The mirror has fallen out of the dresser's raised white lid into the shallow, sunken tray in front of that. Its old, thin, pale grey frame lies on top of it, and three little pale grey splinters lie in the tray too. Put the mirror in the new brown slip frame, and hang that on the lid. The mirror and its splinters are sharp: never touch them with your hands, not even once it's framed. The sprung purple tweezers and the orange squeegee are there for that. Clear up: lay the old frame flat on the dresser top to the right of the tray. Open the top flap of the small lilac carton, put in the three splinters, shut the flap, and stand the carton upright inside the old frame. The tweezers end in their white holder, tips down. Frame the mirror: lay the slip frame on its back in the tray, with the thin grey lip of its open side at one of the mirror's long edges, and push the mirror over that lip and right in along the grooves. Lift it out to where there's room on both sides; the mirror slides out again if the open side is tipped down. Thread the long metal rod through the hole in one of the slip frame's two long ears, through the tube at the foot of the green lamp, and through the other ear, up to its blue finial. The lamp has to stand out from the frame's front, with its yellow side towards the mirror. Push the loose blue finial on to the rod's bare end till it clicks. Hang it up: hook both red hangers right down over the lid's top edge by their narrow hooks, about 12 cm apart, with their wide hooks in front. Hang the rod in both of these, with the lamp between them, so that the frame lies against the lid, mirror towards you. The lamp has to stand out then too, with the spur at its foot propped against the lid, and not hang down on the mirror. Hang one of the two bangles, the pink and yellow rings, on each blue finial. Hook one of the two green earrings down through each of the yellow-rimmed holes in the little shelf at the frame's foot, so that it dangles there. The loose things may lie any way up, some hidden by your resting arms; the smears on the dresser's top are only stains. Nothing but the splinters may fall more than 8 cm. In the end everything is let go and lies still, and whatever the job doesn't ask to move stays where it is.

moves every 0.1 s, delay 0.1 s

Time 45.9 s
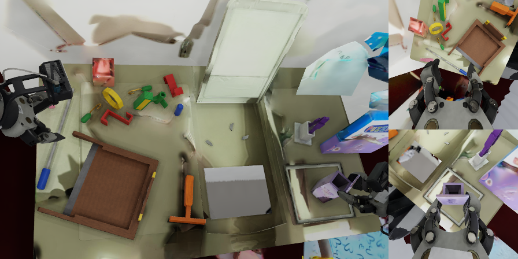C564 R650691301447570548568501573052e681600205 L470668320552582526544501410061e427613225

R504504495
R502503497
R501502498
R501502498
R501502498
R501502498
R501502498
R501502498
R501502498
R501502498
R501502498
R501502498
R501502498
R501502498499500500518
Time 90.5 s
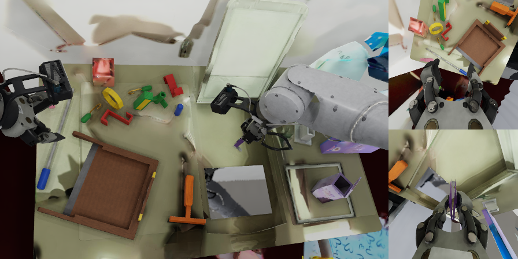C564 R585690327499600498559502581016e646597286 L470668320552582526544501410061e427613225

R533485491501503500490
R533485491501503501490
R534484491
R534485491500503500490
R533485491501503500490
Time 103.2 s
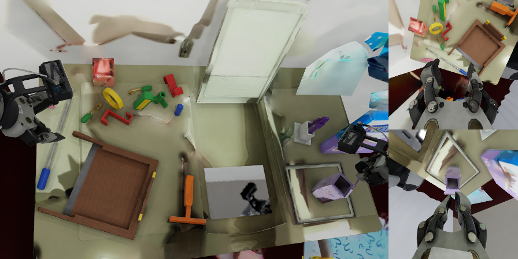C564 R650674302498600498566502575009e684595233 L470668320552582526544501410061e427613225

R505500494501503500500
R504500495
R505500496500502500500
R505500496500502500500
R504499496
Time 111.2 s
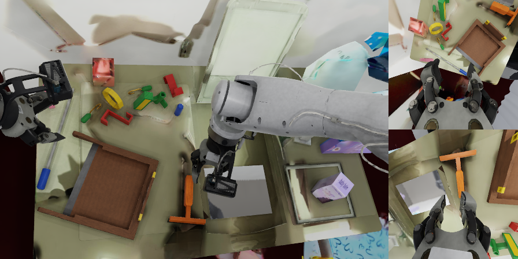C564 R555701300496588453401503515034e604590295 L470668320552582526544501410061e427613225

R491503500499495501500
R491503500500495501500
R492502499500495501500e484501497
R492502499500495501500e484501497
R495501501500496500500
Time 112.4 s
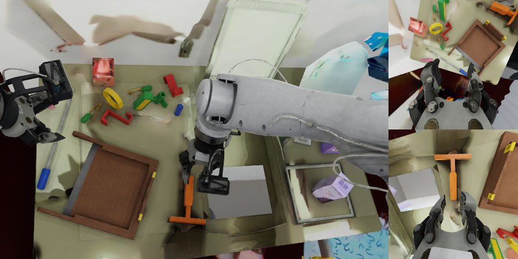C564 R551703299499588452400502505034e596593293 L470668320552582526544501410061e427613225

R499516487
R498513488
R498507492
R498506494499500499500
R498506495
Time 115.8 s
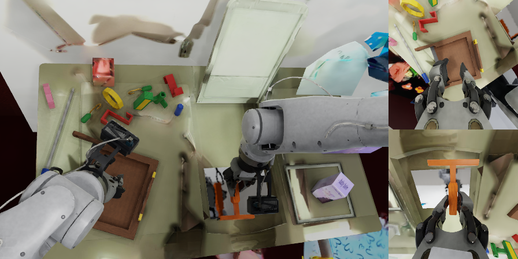C564 R583708297506595468401502488020e616581294 L504686298525585546587501451025e432625214

R523522500502498501490 L531514479499490499500
R516514499 L522509485499494499500e516521495
R507506500 L517508487498495500500e515518496
R501501502 L514507490499493500500
L516507489499495499500
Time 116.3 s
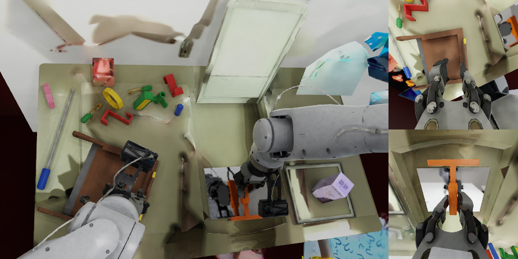C564 R589713297505595469401501487020e620584294 L514691291518586548594501465025e439635213

L513506491499496500500
L510505493499496500500
L509504494
L506504496500498500500
L506504495500497500500e510510493
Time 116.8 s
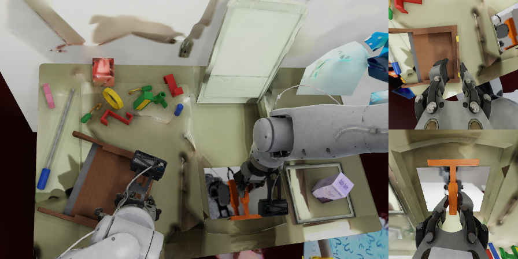C564 R589713297505595470401501487020e620584294 L518693289515586549596500470025e444640213

L506504495499497500500e512511492
L506504495499497500500
L503503498
L502502498
hold
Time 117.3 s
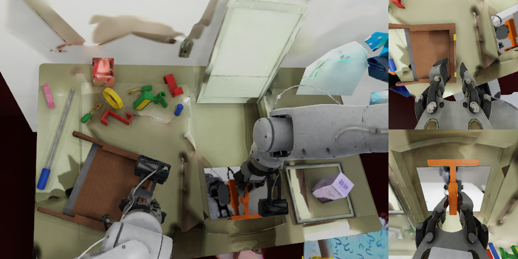C564 R589713297505595470401501487020e620585294 L520694287513586549596500474025e447643211

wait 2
R500504499502500499490
R501508498504499498490
R500509496503499499490
R499509496
R499506503502500500490
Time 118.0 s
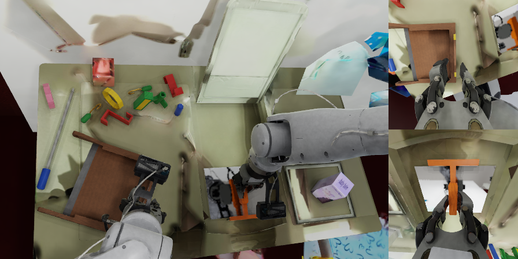C564 R590717297507596474401503486020e619586295 L520694287513586549597500474025e447643211

R498503509504500500490
R498500517504500501490
R498499522503500501490
R498500527503500500490
R497500529503500500490
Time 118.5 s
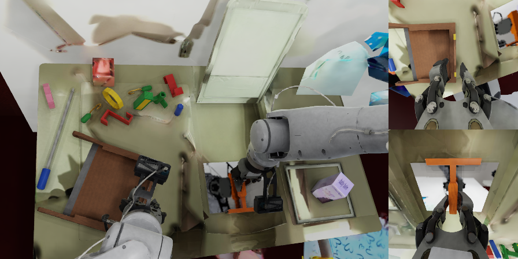C564 R589717305506597479401503486020e618587295 L520694287513586549597500474025e447643211

R496500530504500500490
R497500531504500500490
R497500529
R497500530503500500490
R497501530504500500490
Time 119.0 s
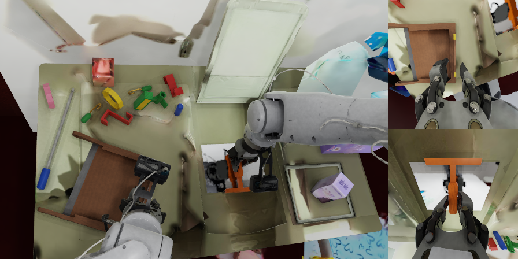C564 R587717320506598483401503486020e614590295 L520694287513586549597500474025e447643211

R497501530503499500490
R498501528503499500490
R498500524e497512500
R498500518e499511499
R498501510
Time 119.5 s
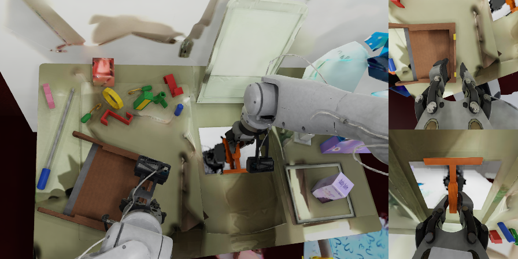C564 R585717332506599487401504485020e611595295 L520694287513586549597500474025e447643211

R499501509502501500490
R498500509
R498500510
R499500509
R499500508501499500490
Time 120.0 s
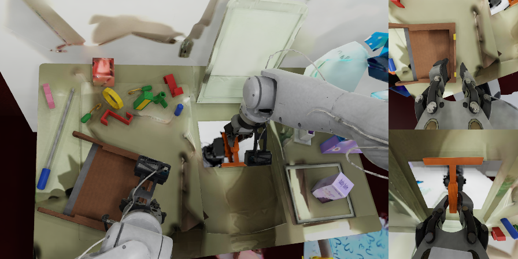C564 R585717336505599488401504486020e610598295 L520694287513586549597500474025e447643211

R499500508
R499500508
R500501505
R500501502
hold
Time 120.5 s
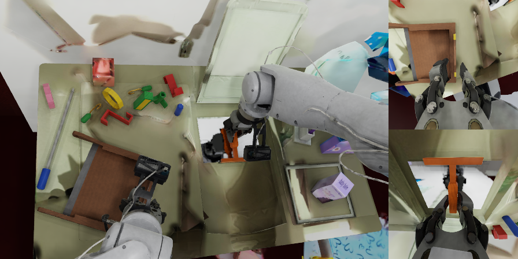C564 R585717339505599489401504486020e609598295 L520694287513586549597500474025e448643211

hold
R501487495 L503510505
R501474490 L505519511
R501463493501506501490 L506522512
R501464498501511501490 L504518511
R501475500501508501490 L503511507e510507496
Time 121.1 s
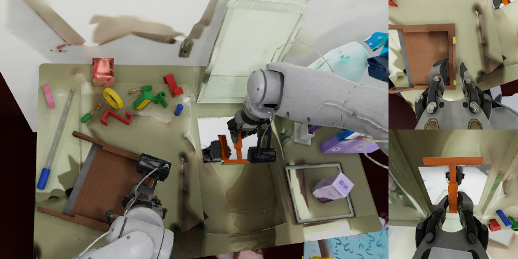C564 R585707335505599489400504492020e613590295 L522702291513586549597500474025e451645212

R500487502501512501490 L502510507e510507496
R499494501501517501490 L502513508
R499496501500512501490 L501509506
R499497501500512501490 L500503502499500499475
R500497503501517500490 L500499502500500499475
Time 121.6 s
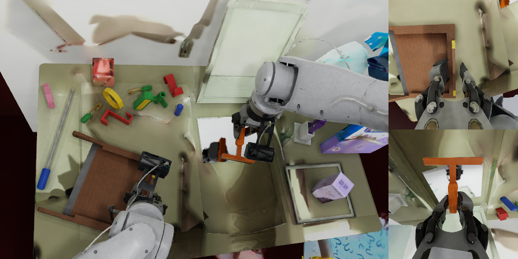C564 R585703336502599490401504514020e618586295 L523707293513587548597500474015e455648212

R500497503501520501490 L499499502501500500486
R499498500500520501490 L500499502501500500494
R499498501500521501490 L500499501500500500494
R499498501500520501490 L500499501500500500494
R499498501500520501490
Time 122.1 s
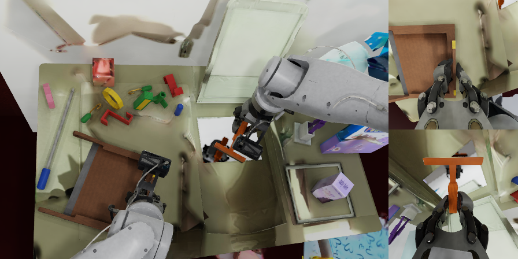C564 R584702337499600491412503548020e622587294 L523707293513587548597500474007e455648212

R499498500500520501490
R499498500500520502490e503496499
R499498500499520501490e499493500
R503497503500519499490
R499497503501519500490
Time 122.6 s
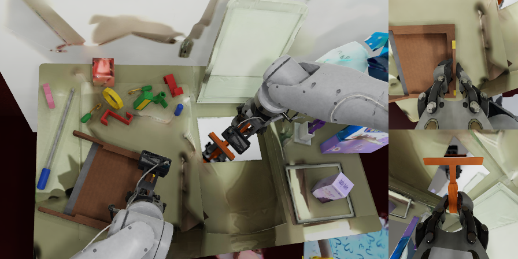C564 R584701338495600492435503576020e625587294 L523706293513586548597500474007e455648212

R500497502500520501490
R500497501500520501490e499493500
R500497502500520501490e498492500
R501497502500519499490
R500498501500519500490
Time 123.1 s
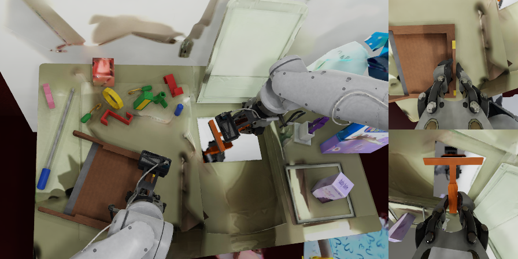C564 R583701339491600495467502594020e626586294 L523706293513587548597500474007e455648212

R499498500500519501490
R500497501499520501490
R500497502499520500490
R500497502500520500490
R500497501500520501490
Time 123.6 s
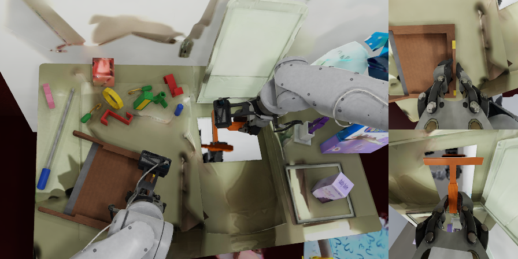C564 R583700339490599498503502600020e627585293 L523706293513587548597500474007e455648212

R500497500500519501490
R500497501500519501490
R499497501499520501490e511506498
R499498501499520501490e511507498
R498499499499520502490
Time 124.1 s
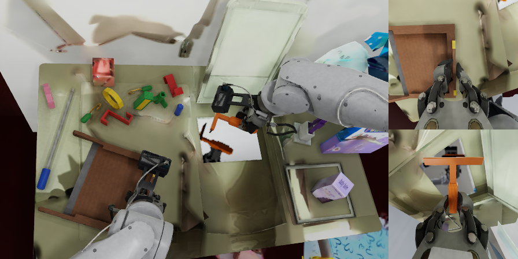C564 R583699341489599502538502593020e630586293 L523706293513587548597500474007e455648212

R499499499499520501490
R499499500500520501490
R499499500500520501490
R500499499499519501490
R499498499499519501490
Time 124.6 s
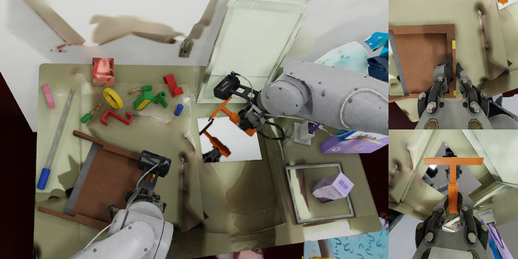C564 R583699342490599506568503573020e633588292 L523706293513587548597500474007e455648212

R499498499499520501490e509509497
R499499499499520502490e510510497
R498500499499520502490
R499499500499520501490
R498498500500519502490
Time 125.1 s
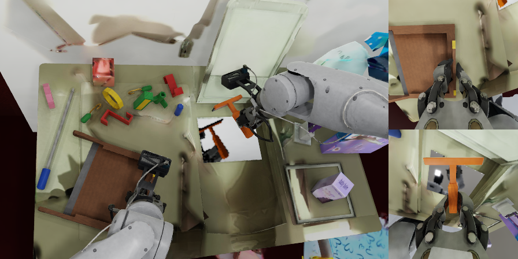C564 R583699342492599508590504544020e635591292 L523706293513587548597500474007e455648212

R499498500500519502490
R499499499499512501490
R498500499499503501490
hold
hold
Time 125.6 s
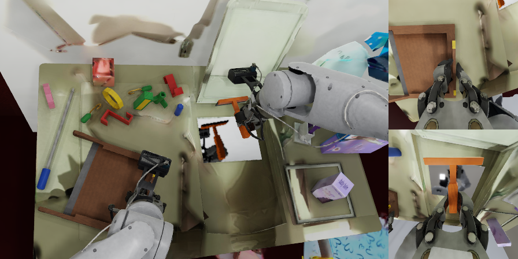C564 R583699342492599509596505529020e636592291 L523706293513587548597500474007e455648212

hold
hold
R500499501500509500490
R500498501500517500490
R499499501500511501490
hold
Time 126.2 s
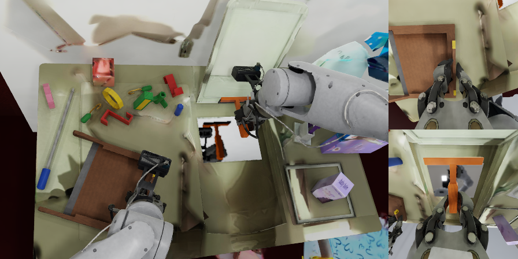C564 R582698343493599510599505514020e636593291 L523706293513587548597500474007e454648212

hold
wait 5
L503483495500502500494
L506466489500503500494
L513472481501506500494
L518489472501508500494
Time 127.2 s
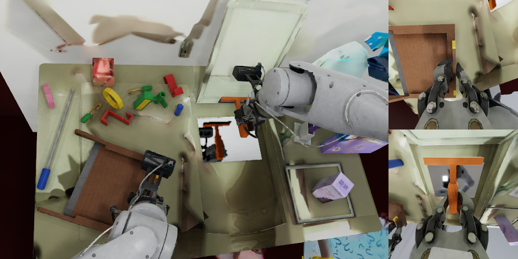C564 R583698343493599510599506514020e637594291 L525697290515586548595500470007e453647212

L520499465500508500494
L523500467499510500494e504503488
L527500470499512500494e507504493
L528500473500512500494
L531501478500514500494
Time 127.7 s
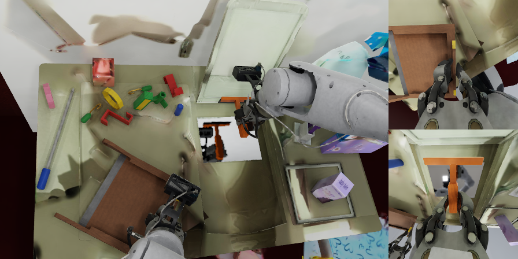C564 R583698343493599510599506514020e637594291 L537697275523586545589500453007e454648210

L534501482500515500494
L526501490500512500494
L527501491500513500494
L532502491500515501494
L526501492500512500494
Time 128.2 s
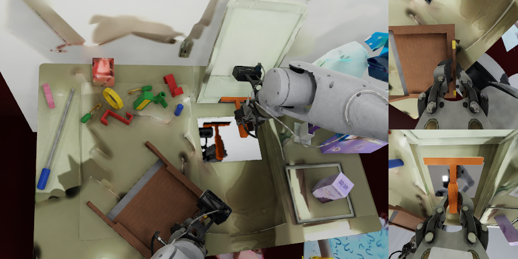C564 R583698343493599510599506514020e637594291 L553697269534586537574500433007e460650214

L526501493500512500494
L531502492500515500494
L527501493500512500494
L525502494500511500494
L531503491500515500494
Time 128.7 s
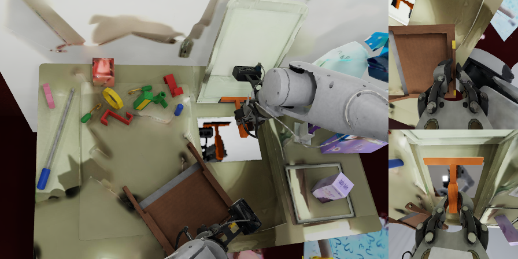C564 R583698343493599510599506514020e637594291 L566697266541586529558500419007e468653221

L526501493500512500494
L526502496500512500494
L532504495500515501494
L525502497501511500494
L523505505501511500494
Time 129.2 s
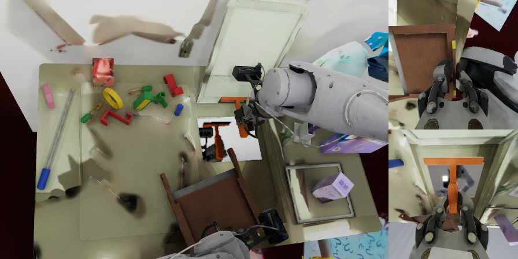C564 R583698343493599510599506514020e637594291 L581698264547586519538500407007e477654229

L525511511500513500494
L525508514500512500494
L516508516500508501494
L512508516500505500494
L509508515500504500494
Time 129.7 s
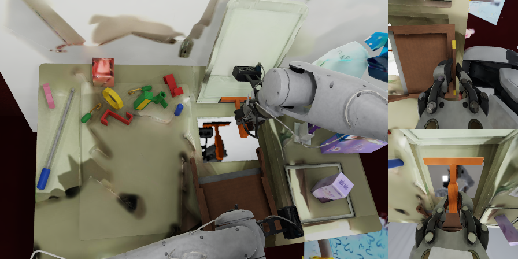C564 R583698343493599510599506514020e637594291 L591702270549586510521500402007e485653237

L507506512500504500494
L505504510501503500494
L504504507
L504504506500502500494
L504503505
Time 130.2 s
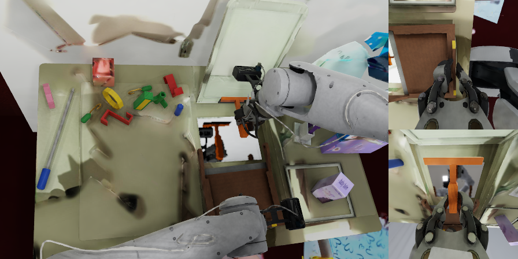C564 R583698343493599510599506514020e637594291 L594705274550586508515500401007e488652241

L504503506500502500494
L504503506
L502502505
L501501502
hold
